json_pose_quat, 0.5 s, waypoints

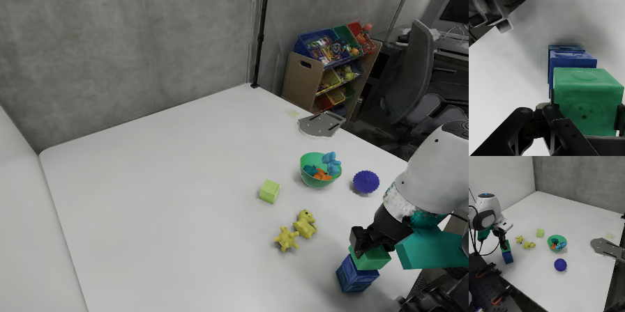R 340 139 152, -1 1 -100, 44 90 0, 49. Camera 281 543 655, 65 -38 -67, -47 -88 4
{"arm": {"position": [0.340, 0.139, 0.152], "rotation": [0.005, -0.223, -0.975, -0.003], "gripper": 0.049}}

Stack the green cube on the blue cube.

{"arm": {"position": [0.335, 0.139, 0.151], "rotation": [0.003, -0.227, -0.974, 0.001], "gripper": 0.009}}
